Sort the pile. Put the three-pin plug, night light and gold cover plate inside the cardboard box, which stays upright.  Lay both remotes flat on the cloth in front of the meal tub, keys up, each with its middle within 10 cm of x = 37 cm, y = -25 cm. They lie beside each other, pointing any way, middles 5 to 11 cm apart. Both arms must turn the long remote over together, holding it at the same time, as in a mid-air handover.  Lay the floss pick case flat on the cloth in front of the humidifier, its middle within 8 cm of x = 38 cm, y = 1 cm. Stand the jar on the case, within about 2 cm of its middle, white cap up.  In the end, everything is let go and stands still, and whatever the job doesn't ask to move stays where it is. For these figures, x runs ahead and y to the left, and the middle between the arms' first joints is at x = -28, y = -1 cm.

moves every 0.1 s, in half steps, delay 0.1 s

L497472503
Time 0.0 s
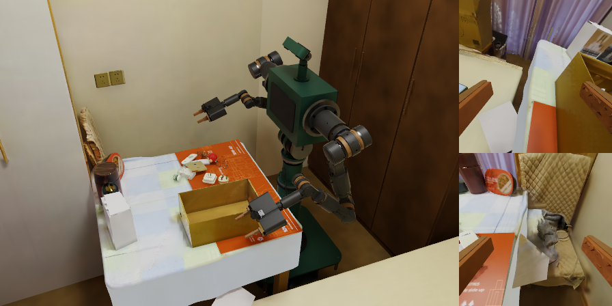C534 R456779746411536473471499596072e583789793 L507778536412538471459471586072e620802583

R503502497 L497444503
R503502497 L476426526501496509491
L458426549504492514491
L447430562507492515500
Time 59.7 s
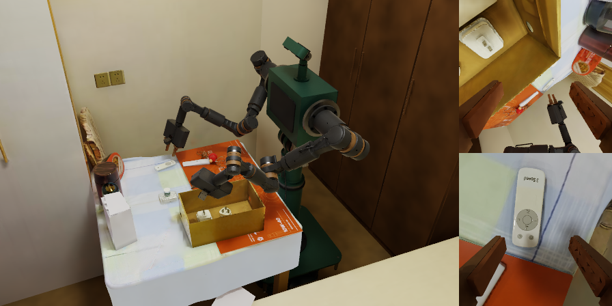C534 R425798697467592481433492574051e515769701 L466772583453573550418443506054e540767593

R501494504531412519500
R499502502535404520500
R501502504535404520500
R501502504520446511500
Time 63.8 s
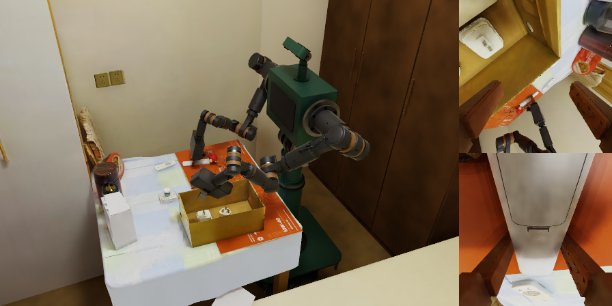C534 R452815691474597497514500401037e512791740 L466772583453573550418443506054e540767593

R500500500500498500484
R500500500500500500484
R491498497
R479498493
R475494492
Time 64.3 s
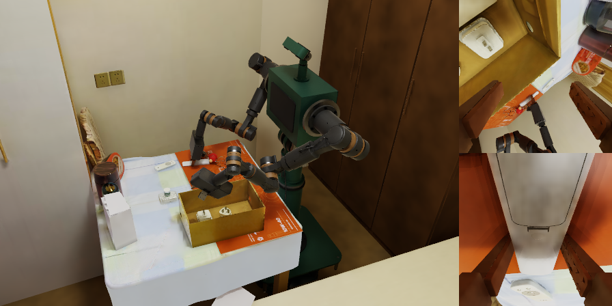C534 R451814691475597497515501401037e511790740 L466772583453573550418443506054e540767593

R475488492
R485492495
R484468492492504497490
R477444486486506493490
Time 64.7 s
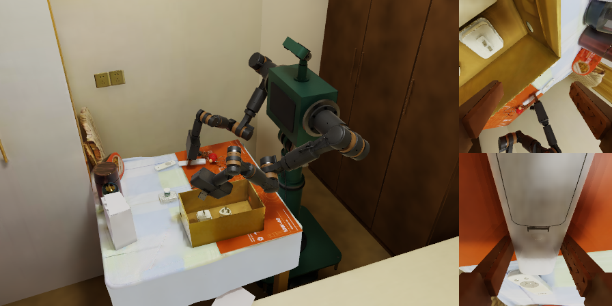C534 R446811689476597495513498401037e507787737 L466772583453573550418443506054e540767593

R479444480476512490490
R486456478471516486490
R488462479470518483490
R488462479468518483490
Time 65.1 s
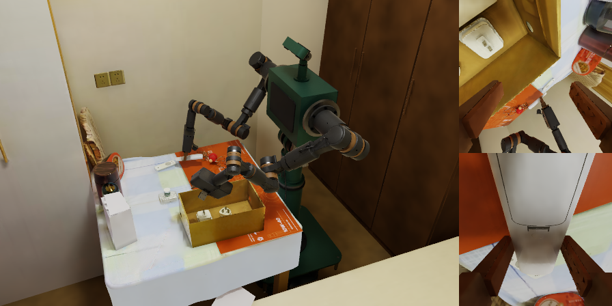C534 R442801685484596478501478402037e502784733 L466772583453573550418443506054e540767593

R487462481469516485490
R487462481469518485490
R488464479470518483490
R490464480470516483490
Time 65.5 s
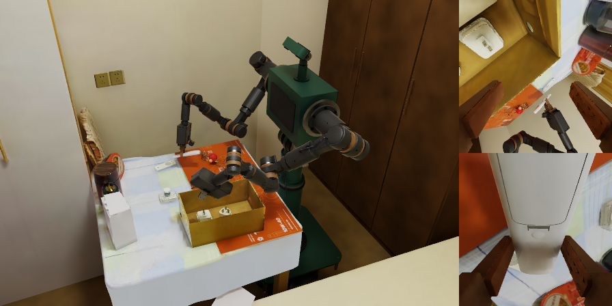C534 R440793681491590458485457411037e501781730 L466772583453573550418443506054e540767593

R489462482469518485490
R487464481469518485490
R487464481469516485490
R489462482470516483490
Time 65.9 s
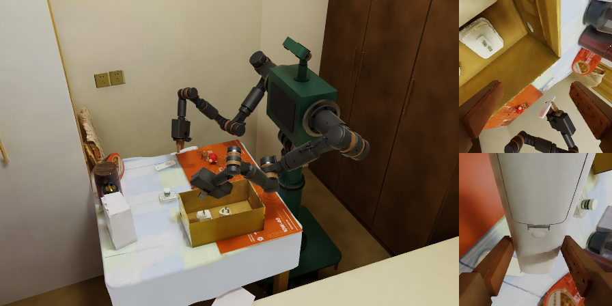C534 R438787677495581442470443424037e500780727 L466772583453573550418443506054e540767593

R489462482468518483490
R487464481467518485490
R487464481469518485490
R489462482470518483490
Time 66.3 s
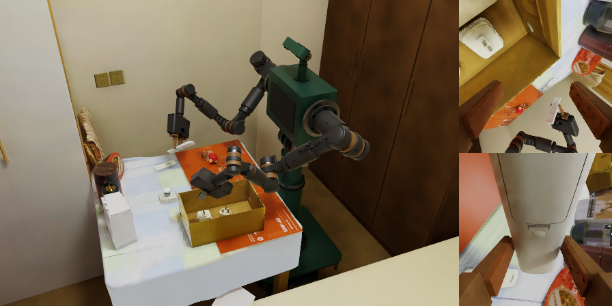C534 R435778673494564423452431446037e502779723 L466772583453573550418443506054e540767593

R490462480470516483490
R489464482470516483490
R489464482470518483490
R489462482469518485490
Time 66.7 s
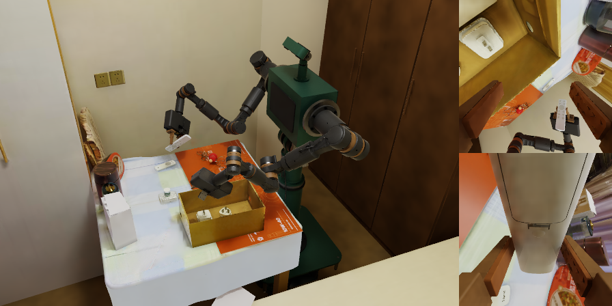C534 R433771669491548413439428467037e504779720 L466772583453573550418443506054e540767593

R495478490482508492490
R499496497
hold
hold
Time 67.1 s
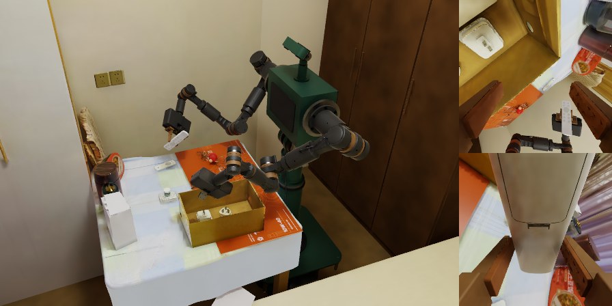C534 R432767667488539408433429478037e506779717 L466772583453573550418443506054e540767593

hold
L493500508e501502503
L474498531501498503500e508508509
L455494565506496508500e515516518
L444490601508496513500e523524527
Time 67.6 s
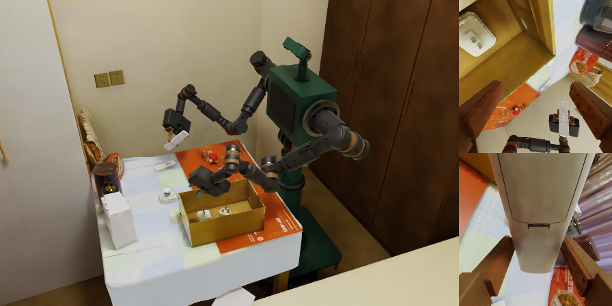C534 R432767667488538408433429478037e506779717 L460770589449570550420440503054e542769595

L441484634514498515500e529526533
L449476662520500515500e532526536
L463466682525500515500e533526539
L480458688529504514500e534522541
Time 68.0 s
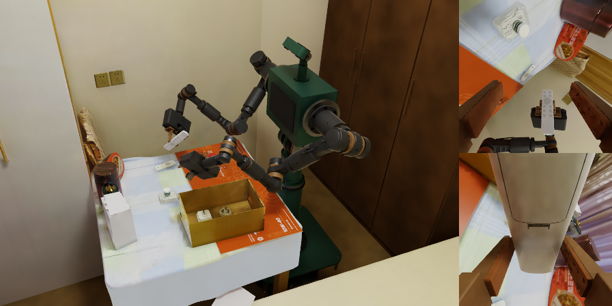C534 R432767667488538408433429478037e506779717 L448764622440555558429430492054e547774601

L498452679532506513500e531518538
L512452656530506510500e529514533
L518462620523506506500e523510527
L514478570514504503500e512504515
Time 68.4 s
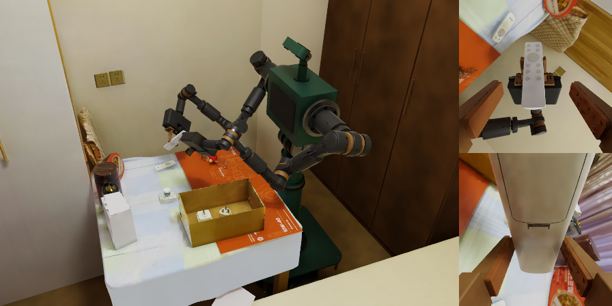C534 R432767667488538408433429478037e506779717 L449755652438538569434428481054e553777608

L506492525e504502506
L502500505
hold
hold
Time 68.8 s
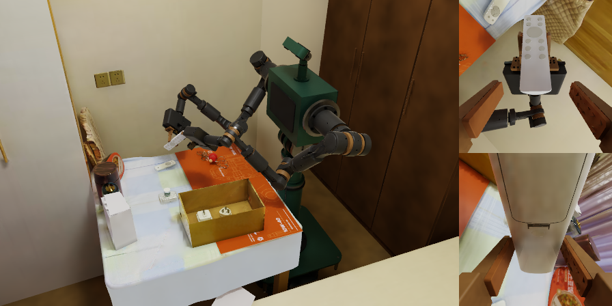C534 R432767667488538408433429478037e506779717 L450753659439534572434428479054e554777609

hold
L494504506501500498500
L489506515501500496500
L486508516
L486508516499500496500
L486510516
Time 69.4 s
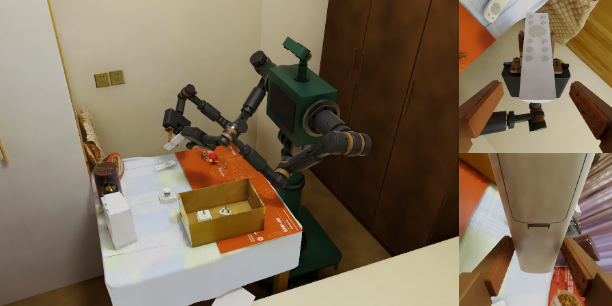C534 R432767667488538408433429478037e506779717 L448755662440536572432430479054e553776610

L487506519
L487508519
L486508516
L486508516
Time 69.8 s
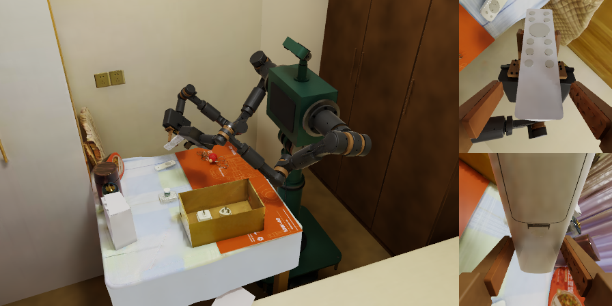C534 R432767667488538408433429478037e506779717 L445756665441536572431431478054e552774612

L488508517
L492504510501500498466
L499500502501500498466
L500498500500500500475
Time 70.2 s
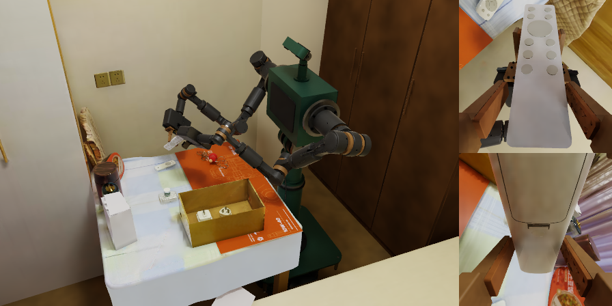C534 R433767667489539408434428478037e507779717 L443757668441537572431431478037e551773612

L500500500500500500484
L500500500500500500484
L500500500500500500484
R500500500493508502490 L500500500493506502490
R500500500487514502490 L500500500486512504490
R500500500480518502490 L500498500480516502490
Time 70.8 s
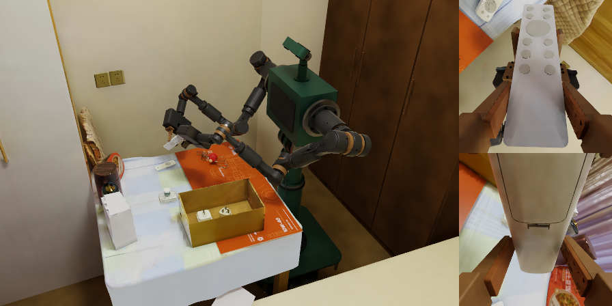C534 R432767667484534407434427485037e511780716 L443757668443539572431429485037e548771610

R500500500476520502490 L498498499476520502490
R500500500476522502490 L498496499476522502490
R500500500476522502490 L498496499476522502490
R502502501478518501490 L498498499480518504490
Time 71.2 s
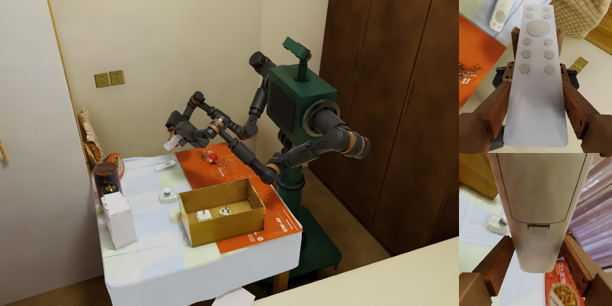C534 R432767667468516407435425509037e523783713 L443757668454552572432427509037e540765605

R502502501483516501490 L499498497482514502490
R502502501491508501518 L499498497491508501490
R503502499497502501518 L498496499
R500500500500500500512
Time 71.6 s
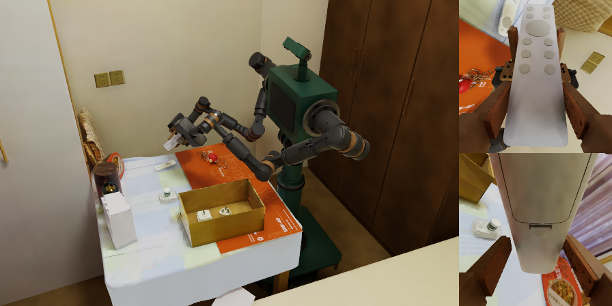C534 R432767667461509408436425520053e531783710 L443757668459557571434427519037e536760602

hold
hold
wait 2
R504490512 L500492500
R509482522 L500484500
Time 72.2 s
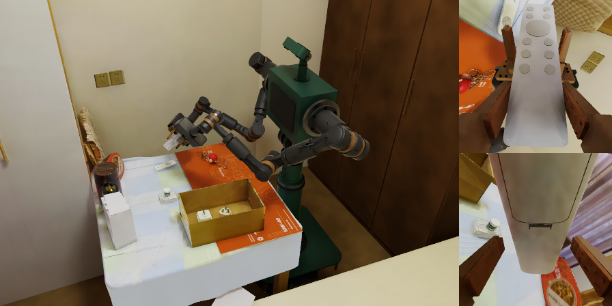C534 R433766668461509408436426520054e530783710 L443757668459557571434428519037e535759602

R514470539 L500472500
R521462551 L500464500
R524454565 L500452500
R528448573 L500446500
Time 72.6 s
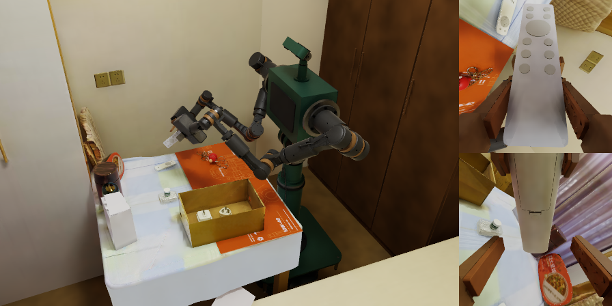C534 R437759678462509408436426520054e527784713 L443751668459558571434428520037e533756602

R527448575 L497446501
R528450573 L497448501
R514470541 L500468500
R501490511 L500490500
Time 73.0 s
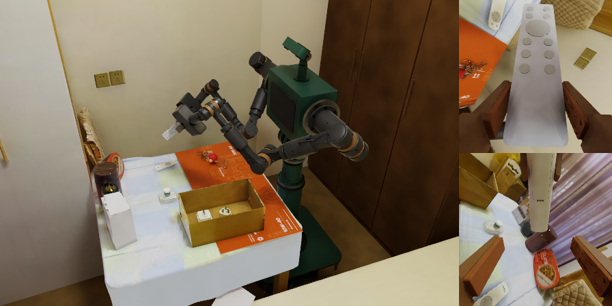C534 R442750690461509408436426520054e522785716 L443741668458557571434427520037e531751602

hold
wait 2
L495514502495500502490e500500500
L483552507480502508490e501504503
L471598511461508516490e504508506
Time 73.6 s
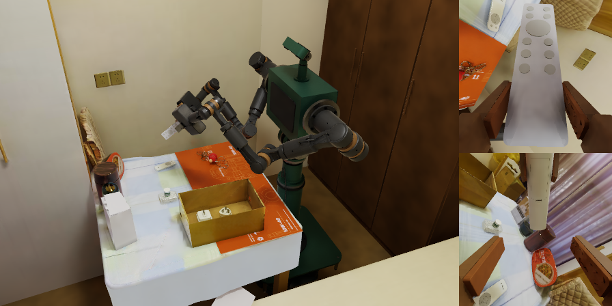C534 R442749691461509408436425520054e521785717 L441745668457560567436427524037e531750602

L463636509445514526490e506512506
L461662502430520533490e510516508
L467672493420528536490e511518510
L472666484413538538490e511516512
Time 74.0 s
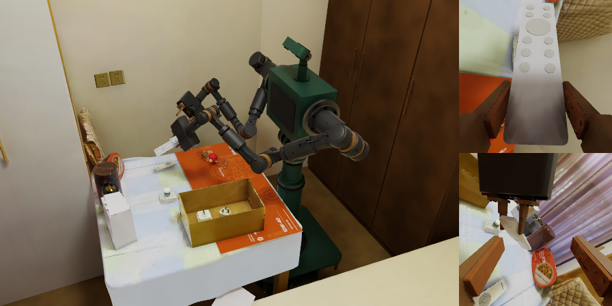C534 R442749691461509408436425520054e521785717 L433772669449574544456434561037e532752604

L478650478413544538490e511516512
L484626478419546534490e511514512
L489600482428544526490e511510512
L494572487445536519490e507506511
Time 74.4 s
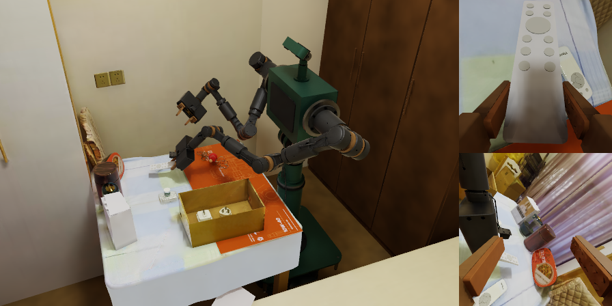C534 R442749691461509408436425520054e521785717 L428801665437577514496479598037e534756606

L498540493469522511490e504506506
L501516498488508504490e501502503
hold
hold
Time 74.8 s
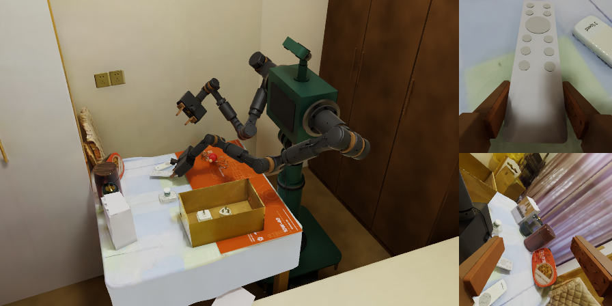C534 R442749691461509408436425520054e521785717 L428810662434574507510500599037e535757607

hold
hold
L500508500
L499516502
L499518502501500498490
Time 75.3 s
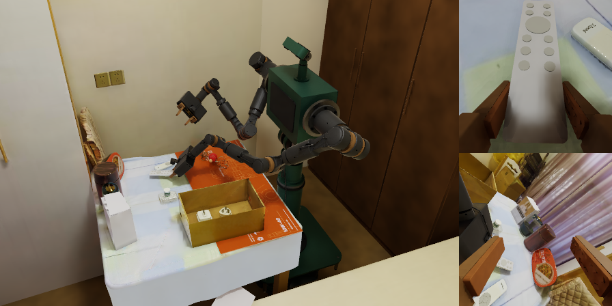C534 R442749691461509408436425520054e521785717 L428810662433574507510500599037e535757607

L499518504e515506524
L499510502501500498514e516508522
L504506506503500497514
L499500502500500500509
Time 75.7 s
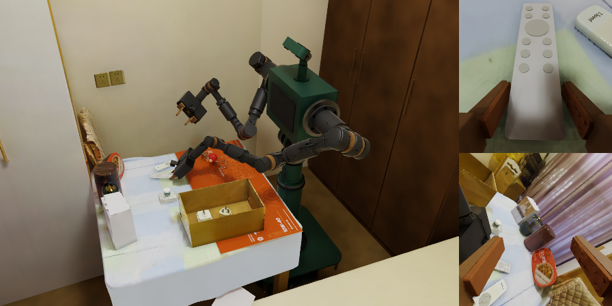C534 R442749691461509408436425520054e521785717 L428813663434575508511500599050e537757611

hold
hold
hold
L513478498
L524456498
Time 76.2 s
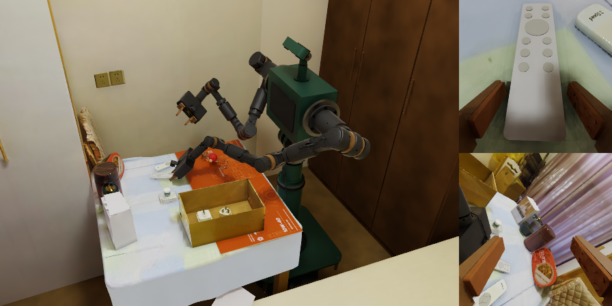C534 R442749691461509408436425520054e521785717 L428811663434575507510500599050e538759610

L539440496
L550430496e541548510
L552434497e545542524
L555440500
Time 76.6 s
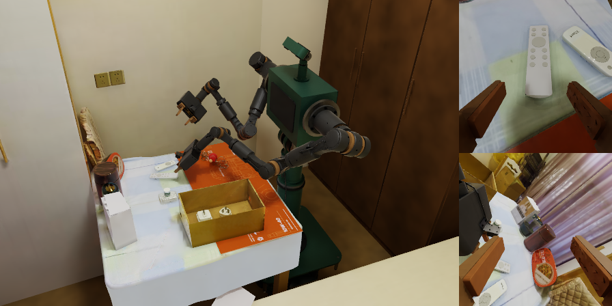C534 R442749691461509408436425520054e521785717 L438798661434575507510500599050e543766610

L530466500
L508492503
hold
hold
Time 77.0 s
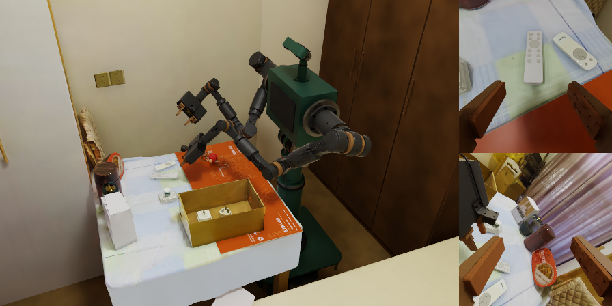C534 R442749691461509408436425520054e521785717 L442791663433574508511499599050e545768612

hold
hold
hold
hold
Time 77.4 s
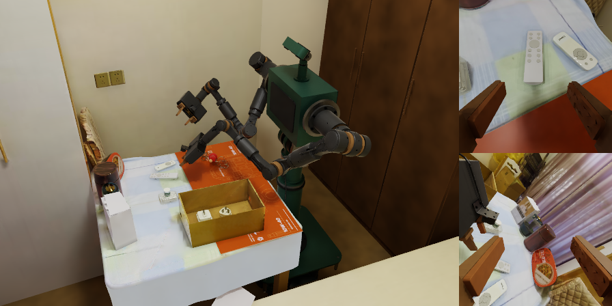C534 R442749691461509408436425520054e521785717 L442791662433574508511499599050e546768612

hold
hold
hold
hold
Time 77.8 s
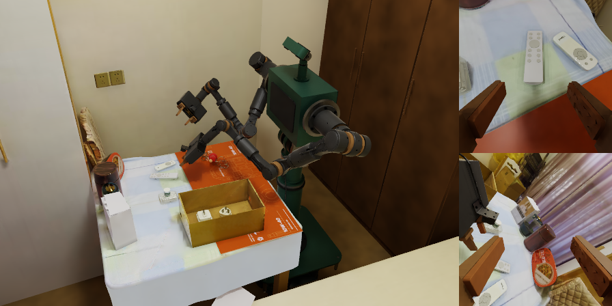C534 R442749691461509408436425520054e521785717 L442791662433574508511499599050e546768612

hold
hold
hold
hold
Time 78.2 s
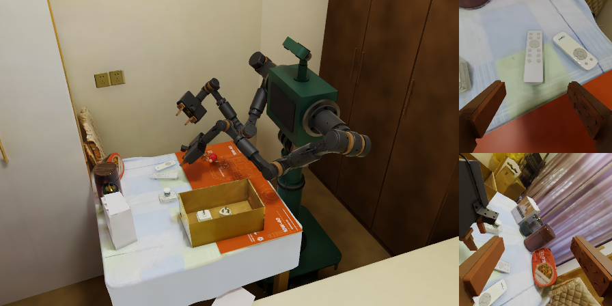C534 R442749691461509408436425520054e521785717 L442791662433574508511499599050e546768612

done
